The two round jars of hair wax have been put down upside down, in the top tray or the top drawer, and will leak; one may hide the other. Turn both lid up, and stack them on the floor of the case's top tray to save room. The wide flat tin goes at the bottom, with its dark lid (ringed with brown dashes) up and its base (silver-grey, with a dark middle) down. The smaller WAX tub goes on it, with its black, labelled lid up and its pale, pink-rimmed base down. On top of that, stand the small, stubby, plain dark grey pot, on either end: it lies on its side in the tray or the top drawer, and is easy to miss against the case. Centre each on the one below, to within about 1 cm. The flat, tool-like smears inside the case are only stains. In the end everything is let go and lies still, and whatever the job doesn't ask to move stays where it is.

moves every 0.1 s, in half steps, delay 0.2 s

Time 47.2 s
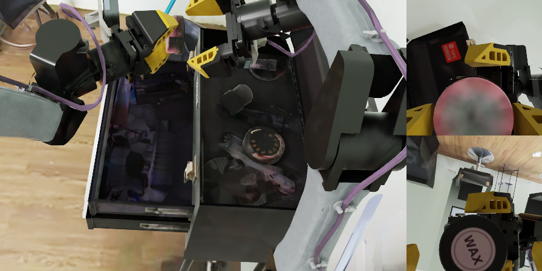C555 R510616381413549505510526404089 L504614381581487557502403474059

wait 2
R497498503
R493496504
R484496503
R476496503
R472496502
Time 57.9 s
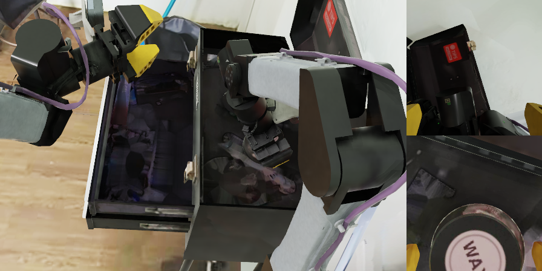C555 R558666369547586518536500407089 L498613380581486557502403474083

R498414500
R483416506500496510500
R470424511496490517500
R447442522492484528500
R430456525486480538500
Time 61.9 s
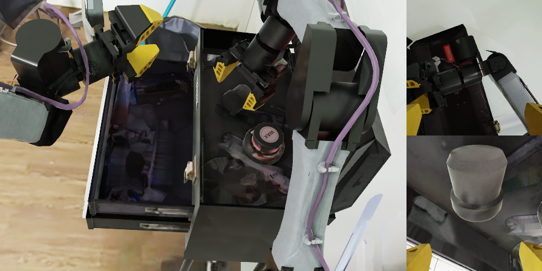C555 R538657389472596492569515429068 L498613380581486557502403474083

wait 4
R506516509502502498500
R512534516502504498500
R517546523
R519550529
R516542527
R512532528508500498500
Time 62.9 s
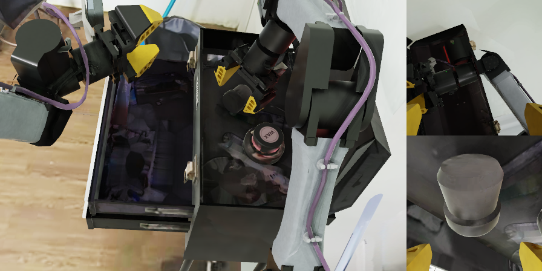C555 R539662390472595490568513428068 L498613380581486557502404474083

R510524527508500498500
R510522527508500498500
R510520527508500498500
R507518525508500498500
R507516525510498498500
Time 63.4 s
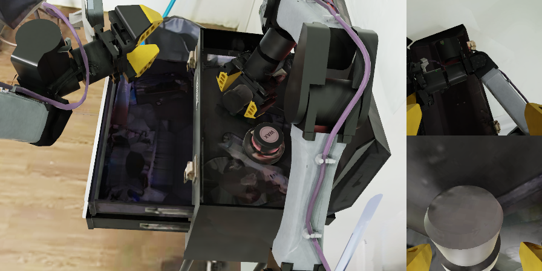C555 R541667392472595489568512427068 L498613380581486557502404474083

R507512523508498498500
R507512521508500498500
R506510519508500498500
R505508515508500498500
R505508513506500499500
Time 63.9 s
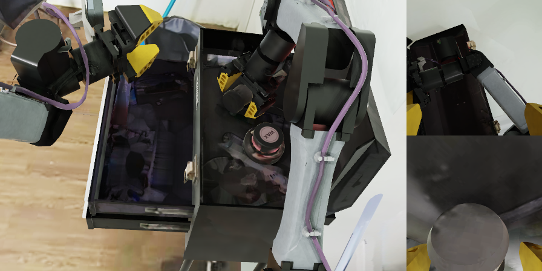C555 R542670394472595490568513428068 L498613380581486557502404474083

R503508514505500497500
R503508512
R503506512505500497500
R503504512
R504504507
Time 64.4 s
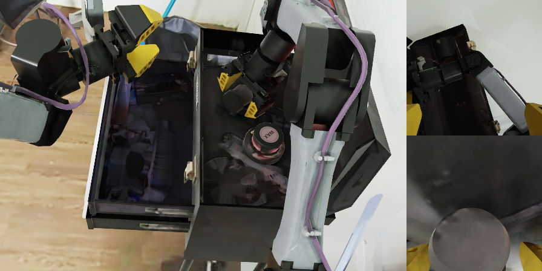C555 R542670395472595491568513428068 L498613380581486557502404474083

R501502504
hold
hold
hold
hold
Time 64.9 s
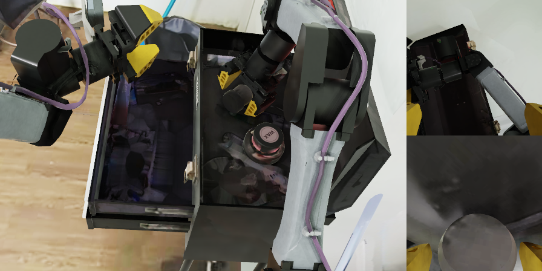C555 R542670396472596493568515428068 L498613380581486557502404474083

hold
hold
R500502498500500500464
R500500498500500500464
R500500498500500500482
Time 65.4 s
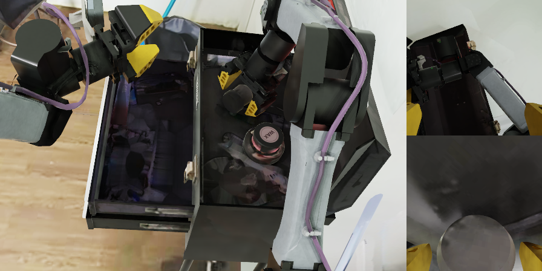C555 R543670396472596493568514428059 L498613380581486557502404474083

R499500496498500500486
R499500496498500502486
R497500497498500502486
R495494497
R493490497
R485470497
R479450496
R480434494505502493490
R477426491509504484490
R486422485517508474490
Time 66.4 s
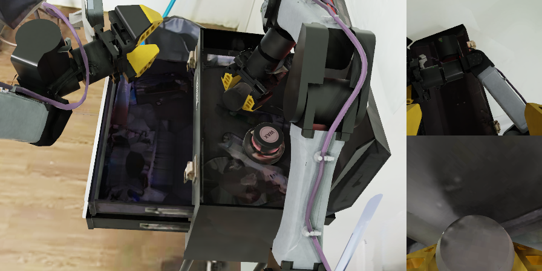C555 R542669397473596494568514428047 L498613380581486557502404474083

R498412482525510466490
R513412485532514460490
R521420495538514457490
R528430498540514457490
R530434496540514457490
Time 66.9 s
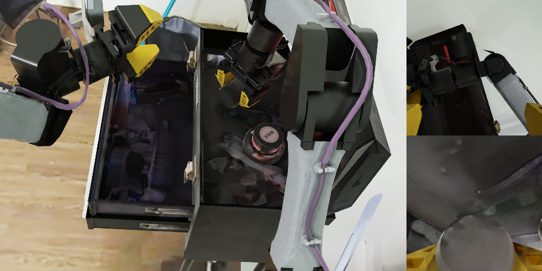C555 R540659391491600502568507427047 L498613380581486557502404474083

R536432494542516456490
R538428494545516453490
R540430493545514453490
R540432493546514455490
R541434491546514455490
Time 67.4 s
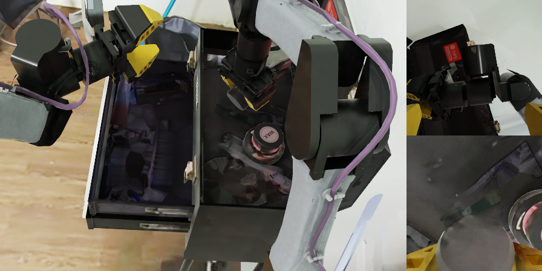C555 R543654386515598515566501425047 L498613380581486557502404474083

R543434491548516455490
R543434489549514453490
R542434487549514453490
R542438487549514453490
R540438487549516454490
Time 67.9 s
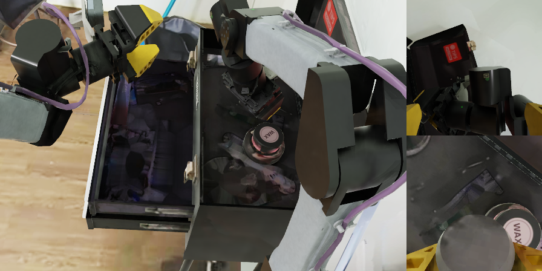C555 R549650379541586529563496423047 L498613380581486557502404474083

R538440488551516454490
R536442488551514454490
R534444488551514454490
R530446489551514454490
R527448490553514454490
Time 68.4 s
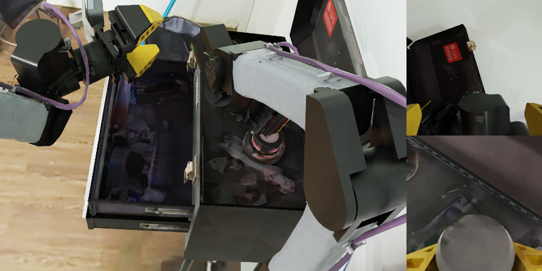C555 R554648373564566540559492420047 L498613380581486557502404474083

R523452491553514454490
R519462494548512459490
R516476497543510464490
R512494499533508474490
R507500503527506484490
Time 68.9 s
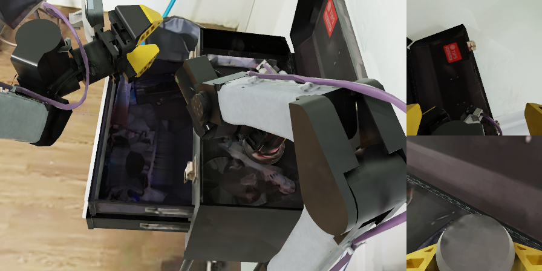C555 R558646370579539547553494416047 L498613380581486557502404474083

R503498505523504491490
R501498504519502494490
R501492504517502492490
R501492504515500493490
R500494502513500493490
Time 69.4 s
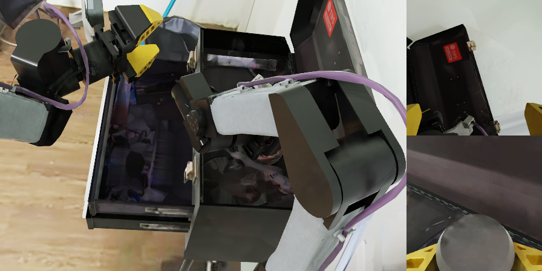C555 R559651369582531548551497414047 L498613380581486557502404474083

R500496502511500494490
R500498502510500492490
R500496502508500492490
R502492500508502492490
R500484502508500492490
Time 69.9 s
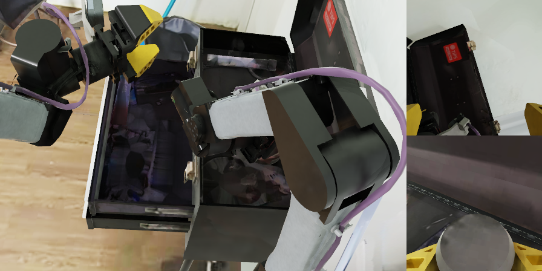C555 R559654370582531548551499414047 L498613380581486557502404474083

R500482502508500492490
R500480502508500492490
R502480500508500492490
R502482500507500492490
R502486500505500495490
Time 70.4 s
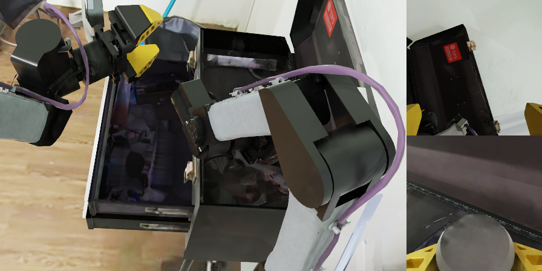C555 R559654370582529549551500414047 L498613380581486557502404474083

R500488500
R500492500
R500494500
R500496500
R500496500
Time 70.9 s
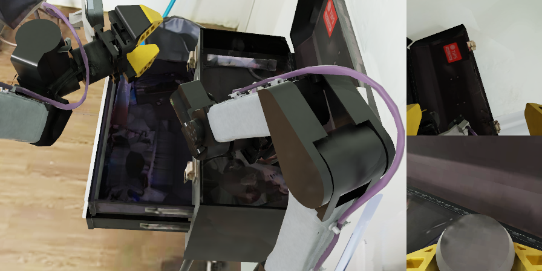C555 R559653370583526549551500414047 L498613380581486557502404474083

R500496500
hold
hold
hold
hold
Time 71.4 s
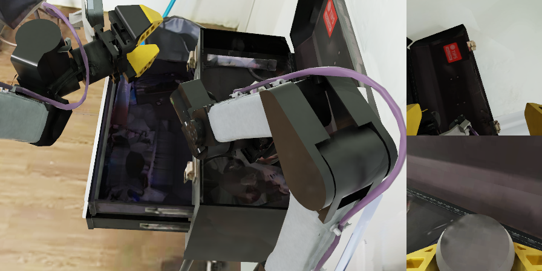C555 R559652370583526549551501414047 L498613380581486557502404474083

hold
R500510500
R500518502
R498522502
R499524504
R499524504
R500524502
R500522500495500497534
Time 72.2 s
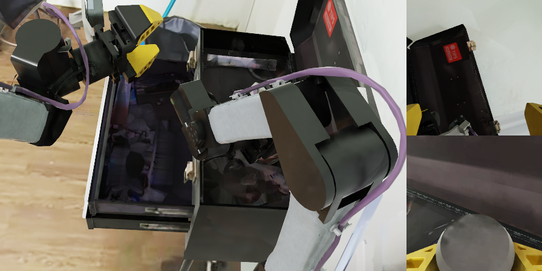C555 R559653370583525550551503414047 L498613380581486557502404474083

R500522500493500497534
R500520500493500497523
R500520500493500497500
R500516500
R500508502
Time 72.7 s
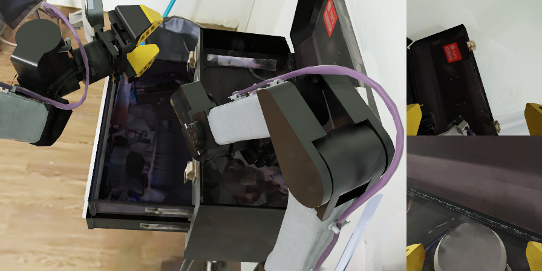C555 R559654370583525550551502414079 L498613380581486557502404474083

R500492502
R500476502
R500460500
R500442502
R499424504
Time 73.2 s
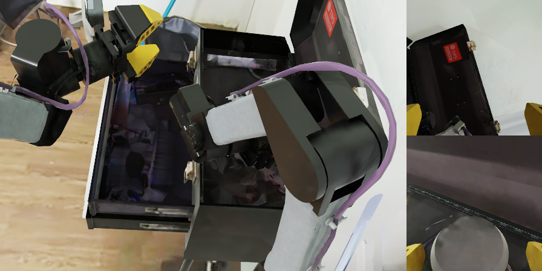C555 R559655370583526549551499414079 L498613380581486557502404474083

R499416504
R499416506
R501418506
R500410520
R501404531
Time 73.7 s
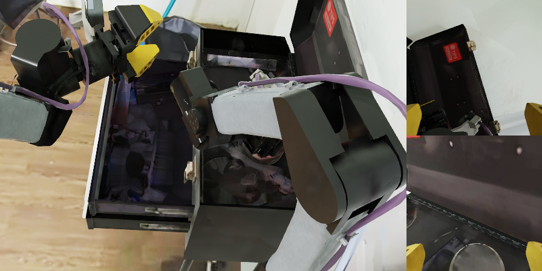C555 R558643372583525550551501414079 L498613380581486557502404474083

R501410533
R506424527
R511448512
R511464502
R510474498
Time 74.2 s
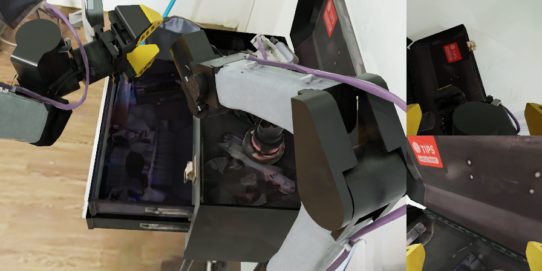C555 R556632378583525551552501415079 L498613380581486557502404474083

R510476498
R510476498
R508476498503502505500
R506476499505502505500
R502484500503502505500
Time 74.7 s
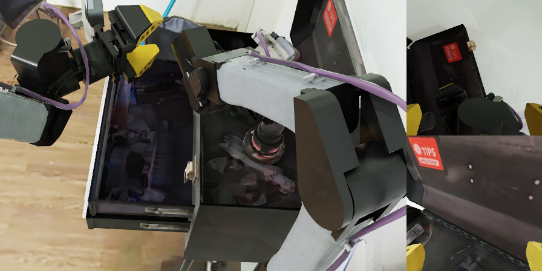C555 R557630378583525550552498415079 L498613380581486557502404474083

R500496500
hold
R500506500
R500506500
R500504500
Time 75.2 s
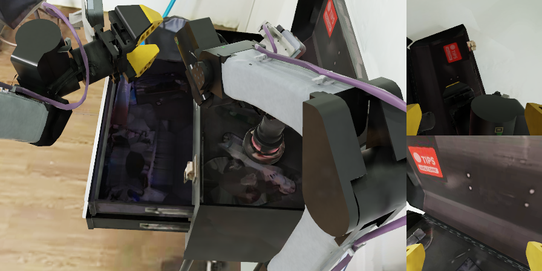C555 R557627378583526550551499414079 L498613380581486557502404474083

hold
hold
hold
hold
hold
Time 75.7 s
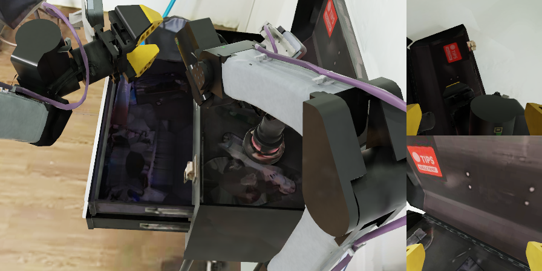C555 R557628378583526550551501414079 L498613380581486557502404474083

hold
hold
hold
hold
hold
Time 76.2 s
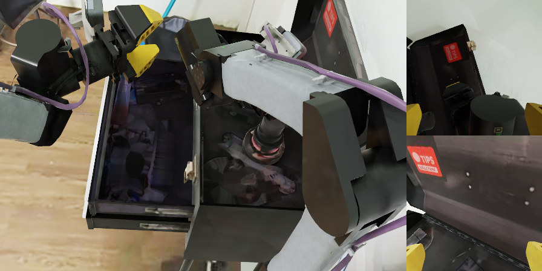C555 R557628378583526550551501414079 L498613380581486557502404474083

hold
hold
hold
hold
hold
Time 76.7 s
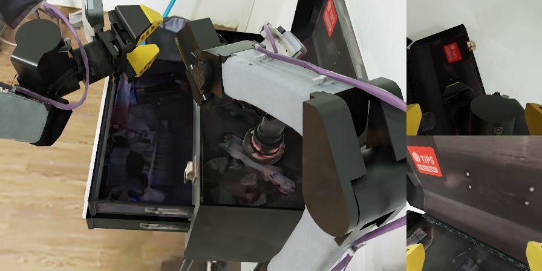C555 R557628378583526550551501414079 L498613380581486557502404474083

done
